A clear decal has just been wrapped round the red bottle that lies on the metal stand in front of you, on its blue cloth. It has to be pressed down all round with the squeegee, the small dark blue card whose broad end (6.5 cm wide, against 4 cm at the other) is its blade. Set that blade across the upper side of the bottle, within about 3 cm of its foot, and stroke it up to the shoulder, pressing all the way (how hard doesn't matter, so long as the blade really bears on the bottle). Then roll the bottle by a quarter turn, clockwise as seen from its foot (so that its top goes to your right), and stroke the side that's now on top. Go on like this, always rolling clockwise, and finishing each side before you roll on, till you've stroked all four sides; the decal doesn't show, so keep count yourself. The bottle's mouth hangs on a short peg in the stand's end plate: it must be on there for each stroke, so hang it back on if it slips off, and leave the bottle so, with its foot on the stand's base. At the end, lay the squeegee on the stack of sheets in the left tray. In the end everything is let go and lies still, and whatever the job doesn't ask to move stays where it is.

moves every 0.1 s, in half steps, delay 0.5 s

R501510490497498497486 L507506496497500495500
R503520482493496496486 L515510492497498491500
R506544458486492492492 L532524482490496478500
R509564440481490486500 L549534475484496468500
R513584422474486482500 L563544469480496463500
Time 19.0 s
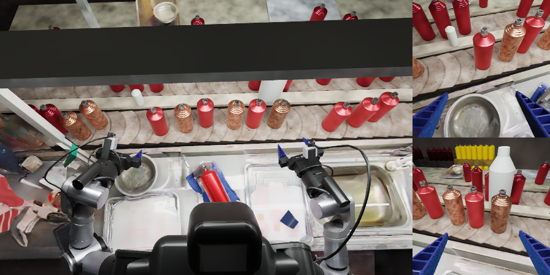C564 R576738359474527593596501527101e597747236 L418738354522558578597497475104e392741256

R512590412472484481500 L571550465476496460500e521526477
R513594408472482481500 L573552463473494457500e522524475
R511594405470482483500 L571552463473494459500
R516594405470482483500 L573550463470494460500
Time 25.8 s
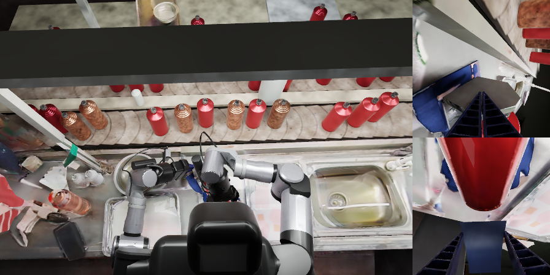C564 R513785300516593466590501544060e561717311 L483794353571558540552419527004e423759263

L503502497
L503502497
L503502497
hold
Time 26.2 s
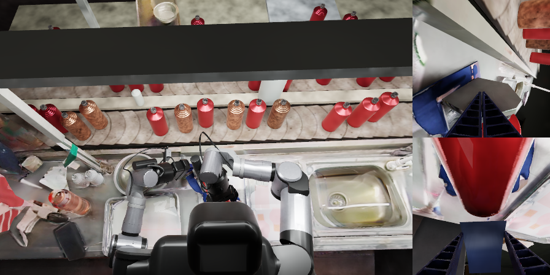C564 R513786300516592466590501544060e560715312 L483794353571558540552419527004e421758264

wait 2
R498502506
R498506514
R497508512
R498510506e493488504
R498508501e494480507
R501508504
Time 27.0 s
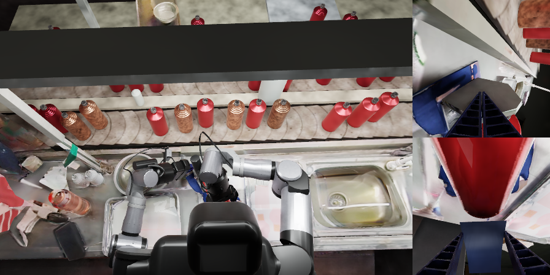C564 R513786301517593466590500544060e560713312 L484794353571558540552419527004e421758264

R500508508
R499506510
R498500514e492470506
R497498518504500499490e491464508
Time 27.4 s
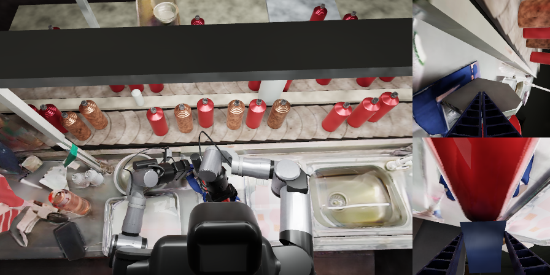C564 R513787302517592465590501544060e558712313 L484794353571558540552419527004e421758264

R495496525506500500490
R491500522
R489500524504500501490
R488496526506500502490e489478503
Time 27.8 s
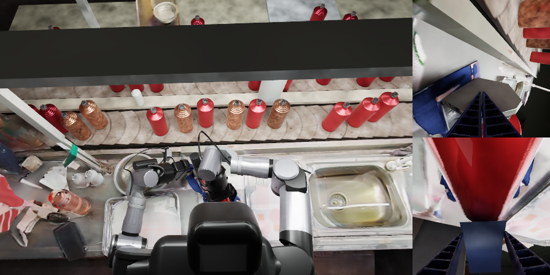C564 R512787303517592465590501544060e557709314 L484794353571558540552419527004e421758264

R486492527507500504490e491472503
R488492526506500502490
R491494524504502501490
R489498522
